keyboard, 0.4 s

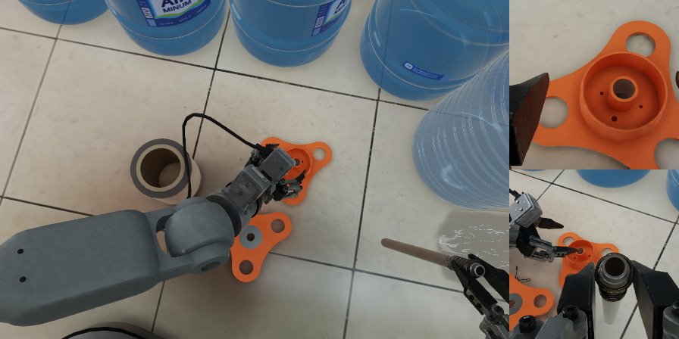R 249 403 -33, -30 62 73, 94 6 33, 22. L 80 686 157, 52 67 53, 71 1 -70, 74. Camera 772, 1 98 19, 100 -1 0

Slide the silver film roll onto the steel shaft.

R> r7 s4 q1 l3 x22 L> a25 r42 s7 x14
